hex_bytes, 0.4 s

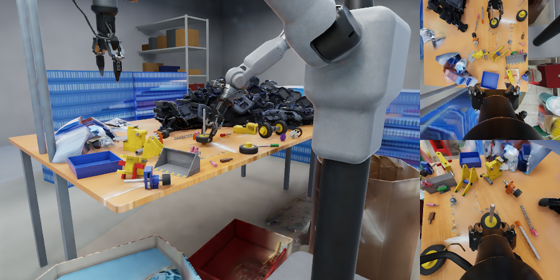R -21 261 1162, -46 86 -21, -44 -2 90, 76. L -298 2 826, -9 98 19, 72 19 -67, 88. Camera 295, 0 23 97, 100 0 0

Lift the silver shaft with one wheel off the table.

80280B80D7FE8087FB8AD800800800800800800000
